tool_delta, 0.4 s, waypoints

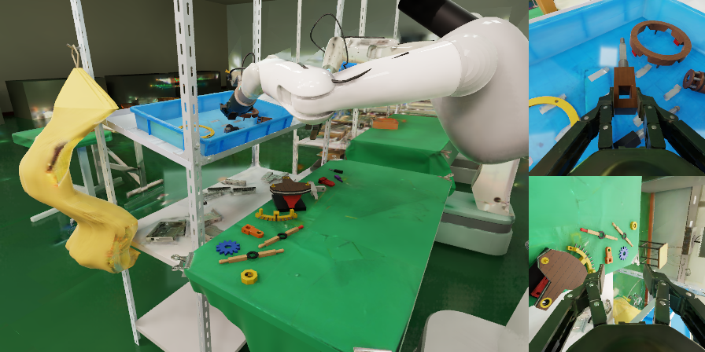R 163 246 1080, -29 66 -69, -37 -75 -55, 53. L -125 202 1193, -29 39 87, 95 4 30, 28. Camera 551, 0 35 94, 100 0 0

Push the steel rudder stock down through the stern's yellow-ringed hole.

R500500500500500500499 L475588376471522485486
